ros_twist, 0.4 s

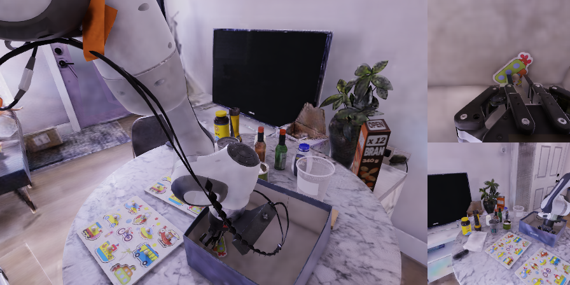R 486 -99 24, 1 29 -96, -100 1 0, 22. Camera 147 -421 599, 66 58 -48, 64 -77 -6

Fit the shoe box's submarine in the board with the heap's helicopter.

twist: {linear: {x: 0.000, y: -0.008, z: 0.038}, angular: {x: 0.00, y: 0.01, z: -0.02}}
gripper: {position: 0.000}
